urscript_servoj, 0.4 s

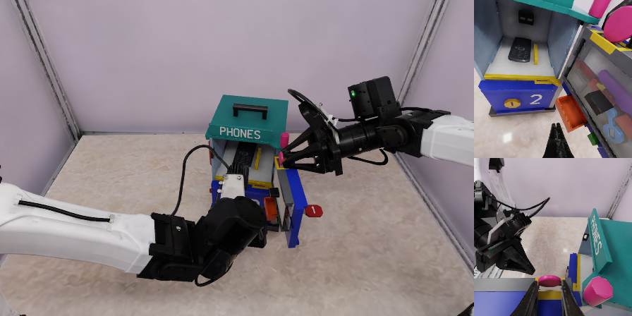R joints 28 87 70 -21 -59 -35, 278 -93 279, -4 95 -30, 100 5 1, 24. L joints -76 100 65 3 -47 -40, 226 -23 192, 84 -40 -37, -33 -91 25, 0. Camera -174 19 664, 76 -2 -65, -2 -100 0
servoj([0.4830, 1.5163, 1.2294, -0.3583, -1.0351, -0.6034]) # right
rq_move(188) # right
servoj([-1.3349, 1.7463, 1.1304, 0.0600, -0.8122, -0.6984]) # left
rq_move(255) # left

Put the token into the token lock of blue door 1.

servoj([0.4835, 1.5222, 1.2298, -0.3699, -1.0326, -0.6077]) # right
rq_move(148) # right
